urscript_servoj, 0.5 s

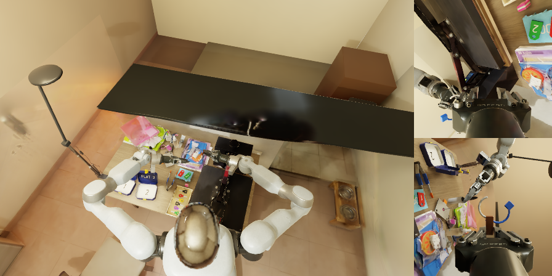R joints 2 36 -61 94 -13 23 7, 572 -27 305, 44 88 -15, 20 6 98, 17. L joints -15 -34 80 -78 79 -23 -46, 542 89 236, 12 -91 -40, 65 38 -66, 43. Camera -101 -20 1455, 56 -2 -83, -2 -100 1
servoj([0.0298, 0.6314, -1.0598, 1.6341, -0.2316, 0.3953, 0.1153]) # right
rq_move(213) # right
servoj([-0.2570, -0.5947, 1.3929, -1.3636, 1.3731, -0.4059, -0.8083]) # left
rq_move(148) # left

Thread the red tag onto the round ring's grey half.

rq_move(253) # right
servoj([-0.2795, -0.4690, 1.4421, -1.6488, 1.4715, -0.3519, -0.3430]) # left
rq_move(146) # left
